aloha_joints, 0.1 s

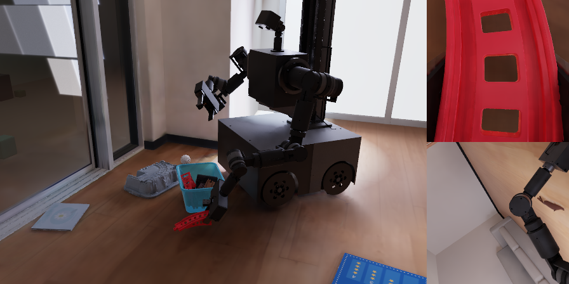R joints 140 -84 25 105 33 -45 -40, 400 55 479, 38 88 -30, -57 -4 -82, 86. L joints -105 -84 99 -72 -33 66 18, 495 349 93, 31 -41 -86, -37 -88 29, 44. Camera 944 1683 950, -32 -88 -34, -94 34 0
[-1.834, -1.465, 1.724, -1.263, -0.568, 1.155, 0.319, 0.51, 2.444, -1.460, 0.441, 1.835, 0.577, -0.783, -0.707, 1.00]

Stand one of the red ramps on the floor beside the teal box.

[-1.750, -1.429, 1.766, -1.289, -0.428, 1.006, 0.398, 0.45, 2.439, -1.469, 0.439, 1.836, 0.566, -0.795, -0.695, 0.99]
